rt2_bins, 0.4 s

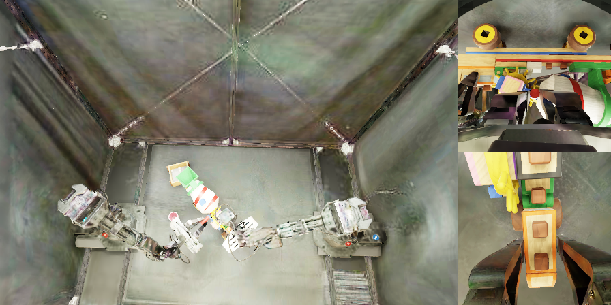R -30 -25 109, 23 20 -95, 71 -70 3, 31. L 6 103 143, 63 -60 -50, 69 72 0, 12. Camera -219 11 1244, 44 0 -90, 3 -100 2

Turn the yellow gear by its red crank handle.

0 127 127 129 128 128 128 8 128 128 127 129 127 126 100
